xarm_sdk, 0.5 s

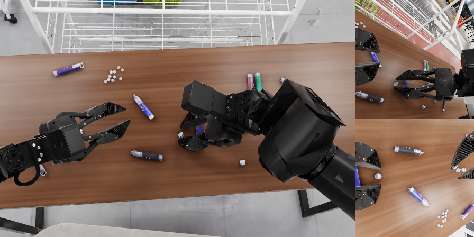R 409 -78 61, 12 52 -85, 98 -21 0, 28. L 423 48 146, 47 -73 -50, -87 -29 -39, 18. Camera 145 -10 901, 34 -6 -94, -6 -100 5
right.set_servo_cartesian([409.0, -78.5, 60.7, 179.8, -32.3, 77.9])
right.set_gripper_position(247)
left.set_servo_cartesian([423.3, 48.1, 145.8, -142.2, -50.5, -102.2])
left.set_gripper_position(160)

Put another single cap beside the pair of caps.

right.set_servo_cartesian([409.1, -77.6, 54.5, 179.9, -32.2, 77.7])
right.set_gripper_position(246)
left.set_servo_cartesian([423.3, 48.0, 145.8, -142.1, -50.6, -102.2])
left.set_gripper_position(164)
